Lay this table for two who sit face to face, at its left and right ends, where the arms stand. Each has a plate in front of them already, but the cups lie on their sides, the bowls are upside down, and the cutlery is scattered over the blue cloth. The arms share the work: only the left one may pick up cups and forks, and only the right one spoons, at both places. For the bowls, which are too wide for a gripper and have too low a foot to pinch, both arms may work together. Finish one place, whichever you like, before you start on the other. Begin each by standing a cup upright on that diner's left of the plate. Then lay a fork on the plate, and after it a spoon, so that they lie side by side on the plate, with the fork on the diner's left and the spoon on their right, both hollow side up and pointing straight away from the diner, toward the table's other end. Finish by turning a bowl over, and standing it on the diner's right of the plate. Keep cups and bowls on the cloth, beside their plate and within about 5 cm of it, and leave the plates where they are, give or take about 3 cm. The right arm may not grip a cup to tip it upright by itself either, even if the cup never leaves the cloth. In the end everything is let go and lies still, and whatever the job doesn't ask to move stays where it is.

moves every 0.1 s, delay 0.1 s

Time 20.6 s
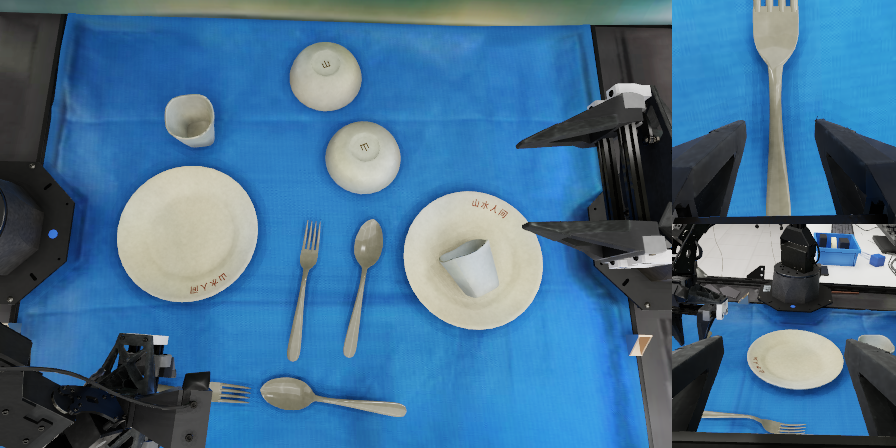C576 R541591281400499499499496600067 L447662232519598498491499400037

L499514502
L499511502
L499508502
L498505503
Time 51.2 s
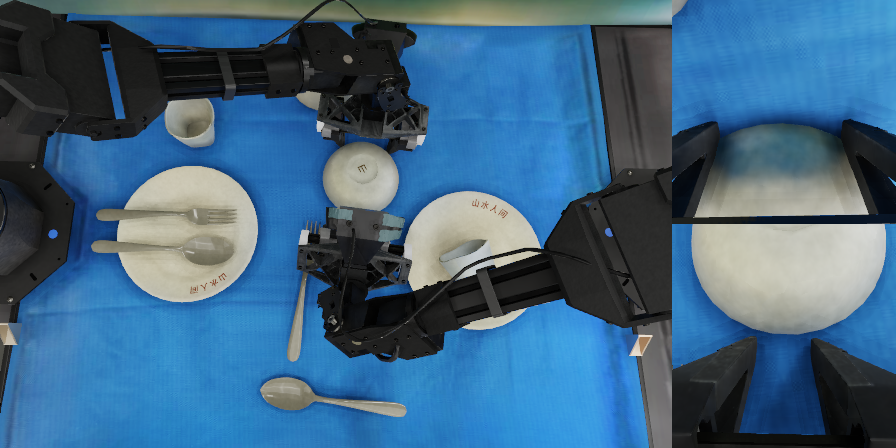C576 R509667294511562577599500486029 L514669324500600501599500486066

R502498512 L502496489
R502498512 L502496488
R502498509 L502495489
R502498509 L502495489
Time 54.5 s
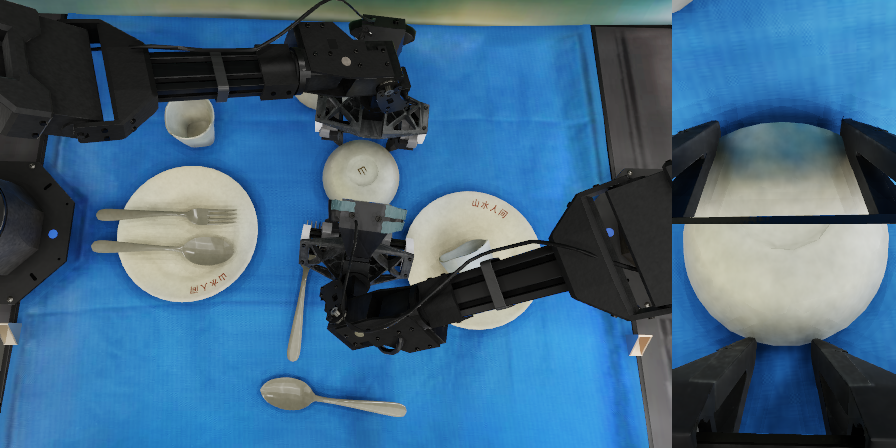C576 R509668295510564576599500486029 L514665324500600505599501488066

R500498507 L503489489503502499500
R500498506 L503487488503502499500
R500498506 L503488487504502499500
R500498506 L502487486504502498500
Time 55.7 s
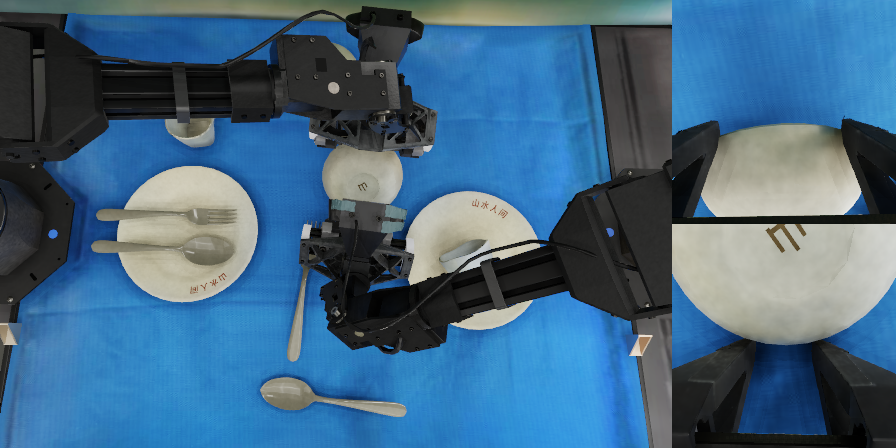C576 R510668295511564576599500486030 L513650317504597523599499488067

R498498499 L498496481505502501500
R497497497 L498498482503502501500
R496498495 L497500483
R496499493 L497502484
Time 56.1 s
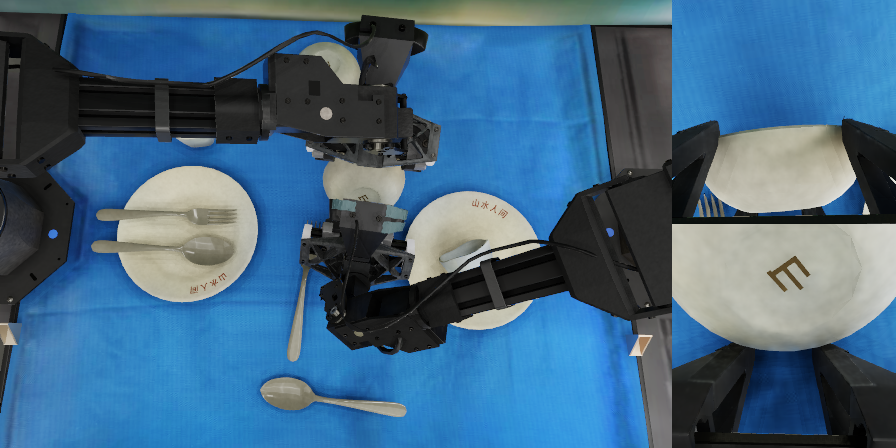C576 R510667295512564576599500484030 L513644311506596528599498486067

R495498491 L496503485
R495498488 L495505486499500503500
R494499486 L495507488498500503500
R494498484 L494507494496499504500
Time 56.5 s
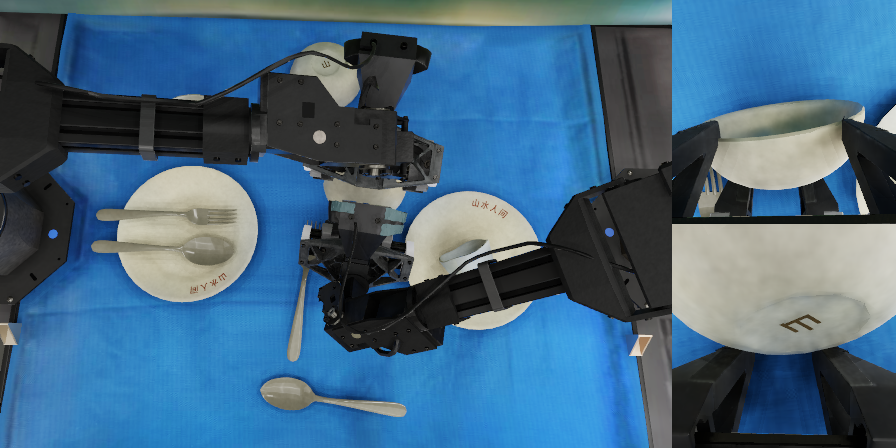C576 R510667294513564576599500483030 L512642301507597525599497483066

R494499481 L494505504497497503500
R494500479501497501500 L495502513497496502500
R494500478 L496500513497496502500
R495500477 L496499511497497501500
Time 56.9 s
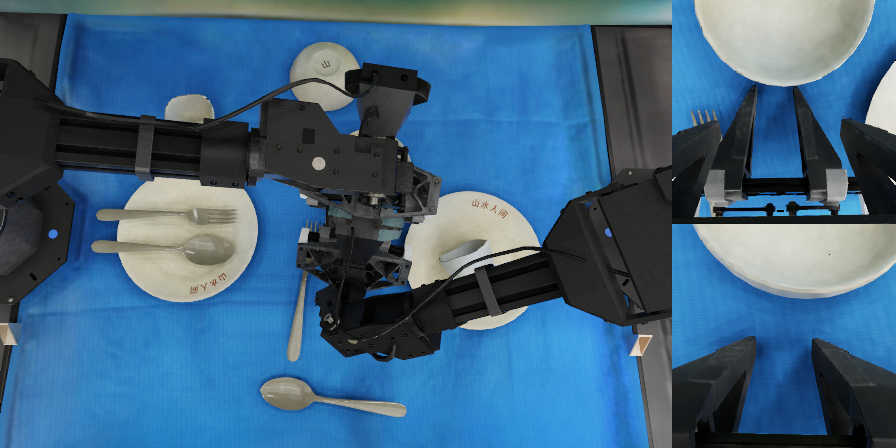C576 R509667293514563577598499483030 L511643294504598519599500483066

R495501477 L497498510498497501500
R495501478 L498499509498497501500
R496502479 L498499509498497501500
R496502478 L499497510
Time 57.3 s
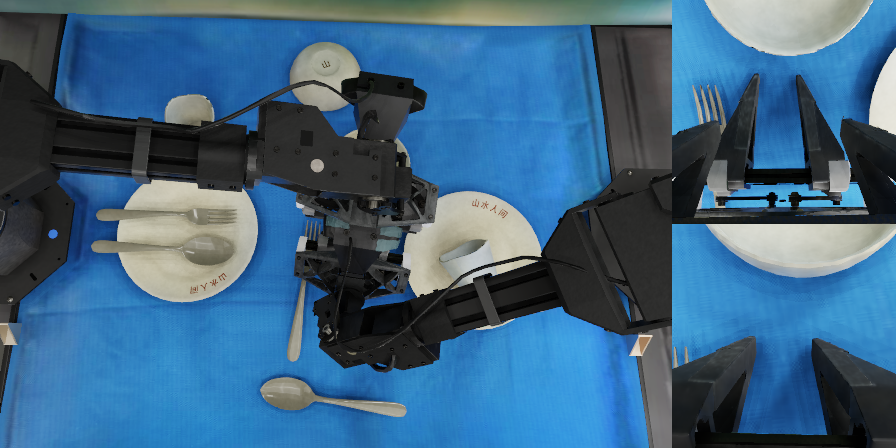C576 R508667290513563577599500483030 L510643290502599514599500484066

R497501478 L499494509499498500500
R496497475 L500487510496498500500
R497495472 L501480514494498500500
R496483468 L503469519492498500500
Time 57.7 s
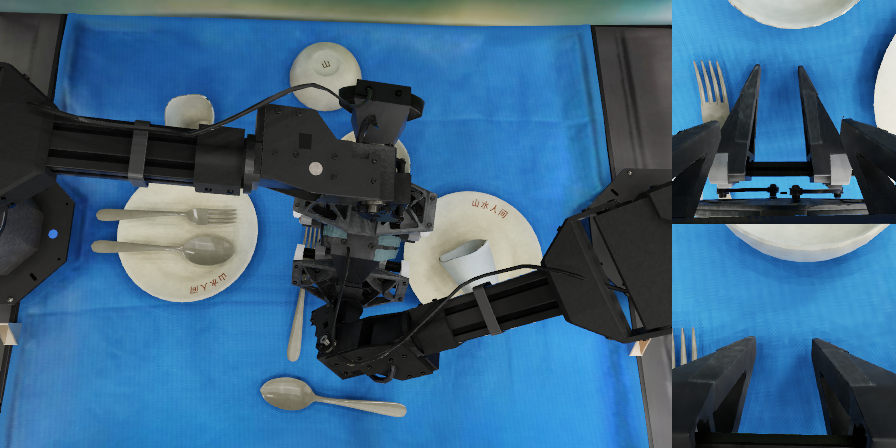C576 R508665287513562577599500483030 L509642287500600510599501484066

R496473465 L504462527491497500500
R496477471 L504473531494496500500
R495483476499497503500 L504487533498495499500
R495491481499497503500 L503496531501495499500
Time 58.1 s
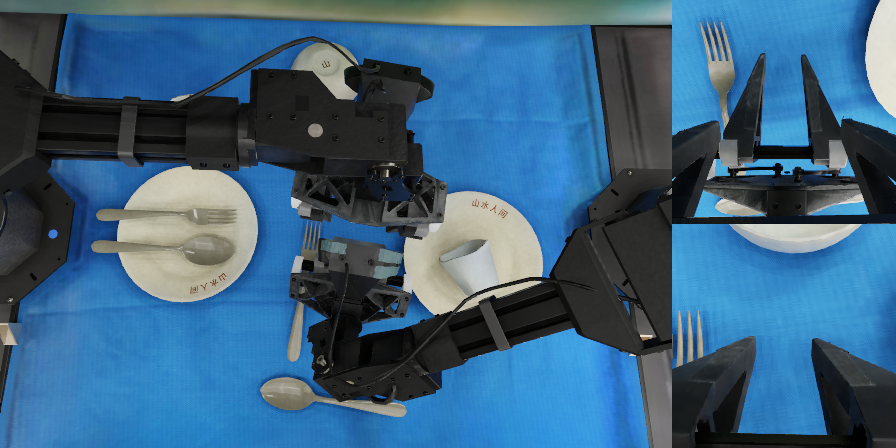C576 R508660282515562577598498482030 L509632286499600499598501483066

R495493484499497503500 L504497528502496498500
R495493484499497503500 L504499528502496499500
R495493484499497502500 L504497528502496498500
R496494486499498502500 L503499524502497499500
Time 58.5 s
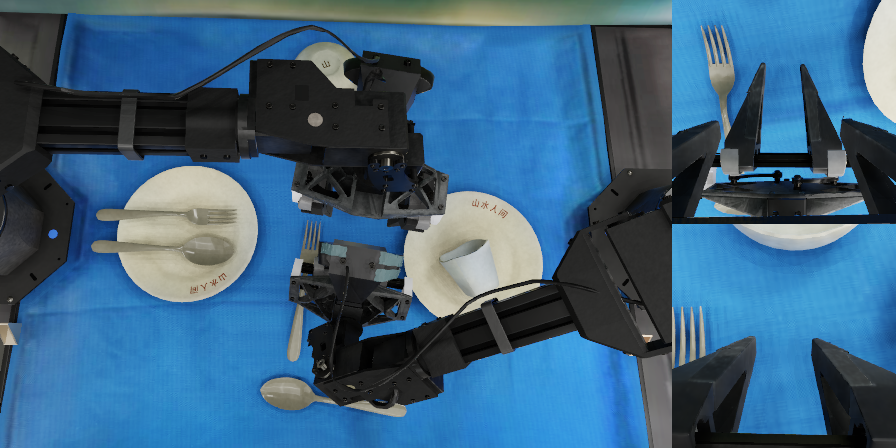C576 R507659281514562577599500483030 L509631289500600499599500484066

R498497491 L502500516
R498498497 L501501506
L501502500
L500503499
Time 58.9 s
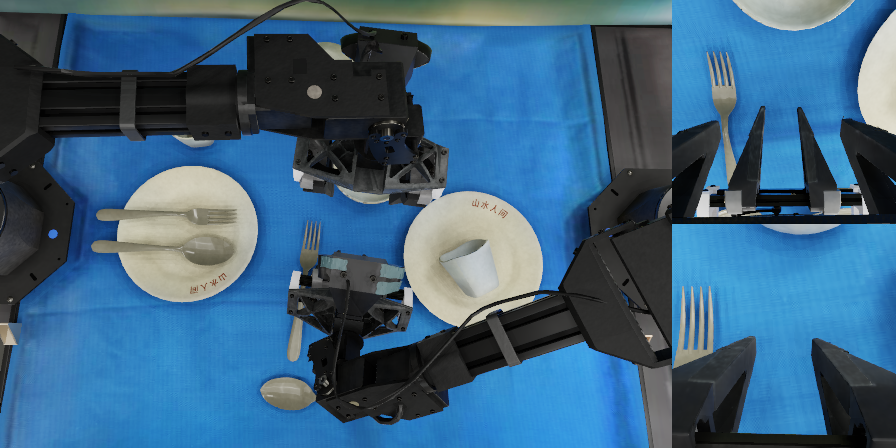C576 R507658278512563577599500485030 L509631293500600501599500486066

L500503499
L500503499
L500503500
L500503499
L500503499
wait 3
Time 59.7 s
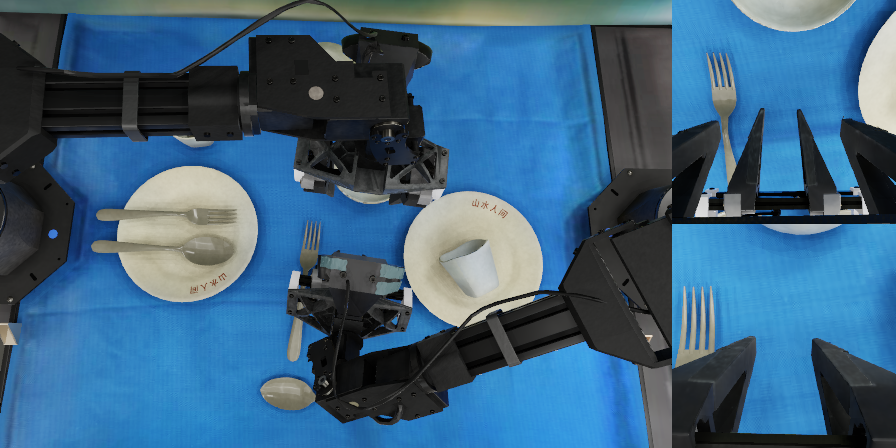C576 R507658278512563577599501484030 L509631293500600501599500486066

hold
R500489496 L503507513
R499478493 L506514525
R499479492 L505514527
R502488503 L506513533499500500500
R505495514500502500500 L508515536
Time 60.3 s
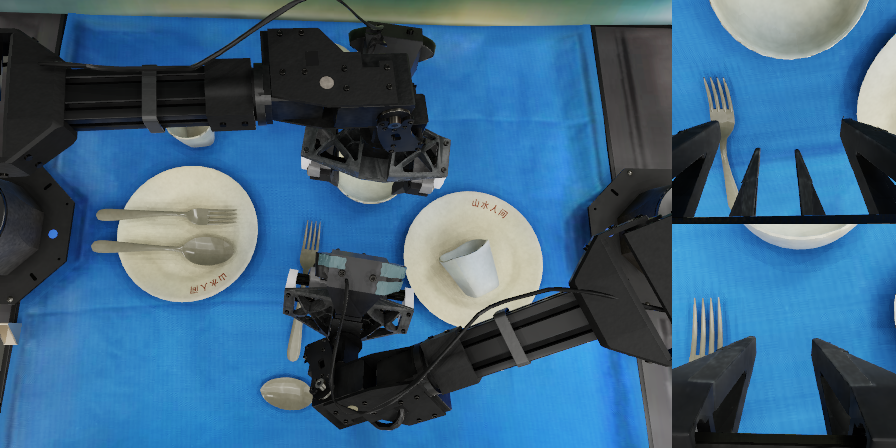C576 R506652278512563577599501483030 L511636300500600501599500484066

R508497522500503499500 L509517538500501500500
R509502526500504499500 L508518541
R508506525501503499500 L508518541500501499500
R508509522501503499500 L508518541
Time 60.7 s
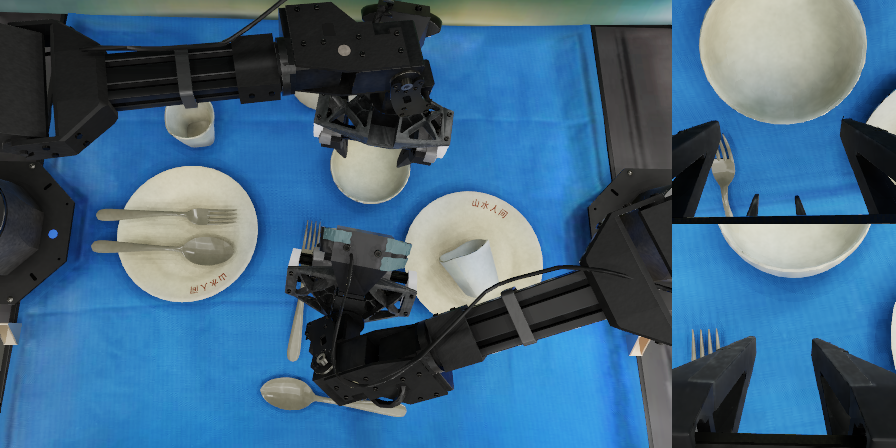C576 R508651285515564576598501480030 L515642312499600501598501481066

R506507513 L509517541500500499500
R505505507 L507515537500500500500
R504503503 L505512531
R504503501 L505509525500501500500
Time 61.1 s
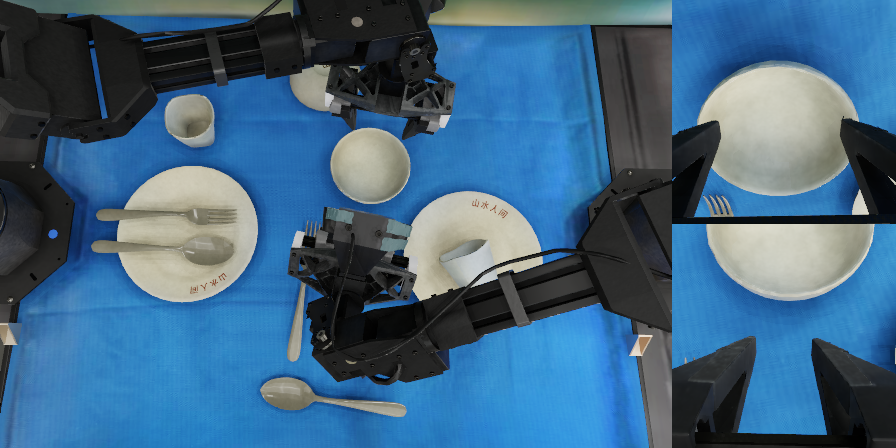C576 R509653288517563576598501478030 L518649324500600501598500480066

R503502501 L503504517
R503502501 L502503514
R502502501 L502502514
R502501500 L501502515
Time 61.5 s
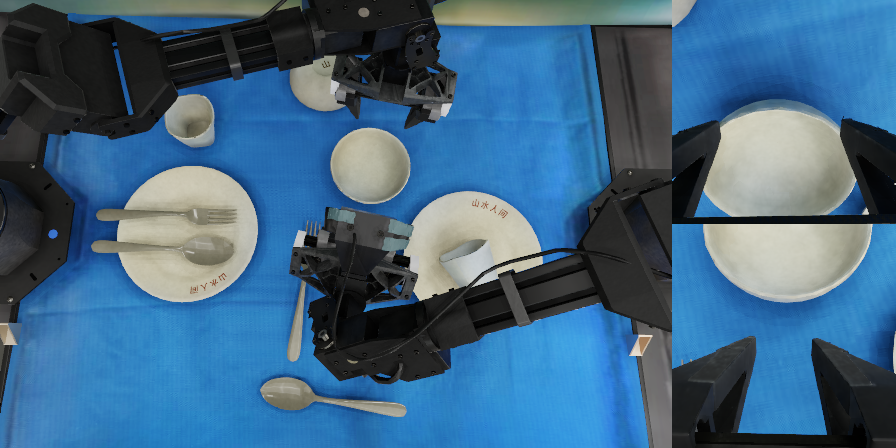C576 R509653288517563576598501478030 L520651328500600501598501479066

L500501514
L500501514
L501501513
L500502512
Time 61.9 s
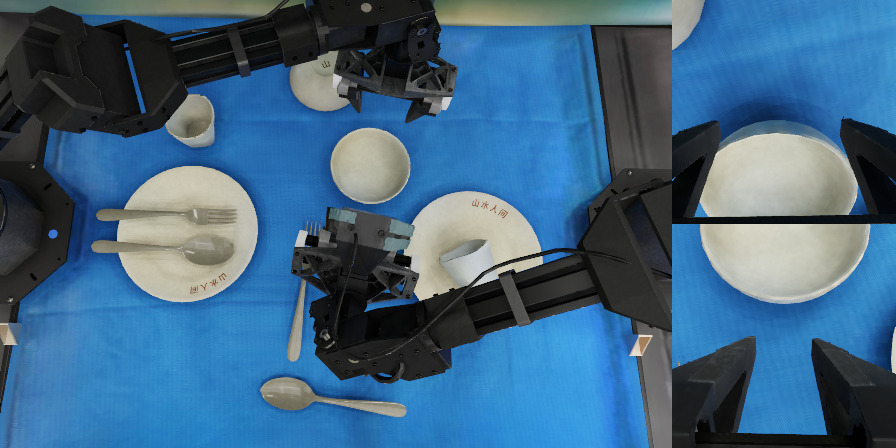C576 R510653288517563576598500478030 L520653331500600501598501479066

L500501512
L499500509
L499498508
L499496506
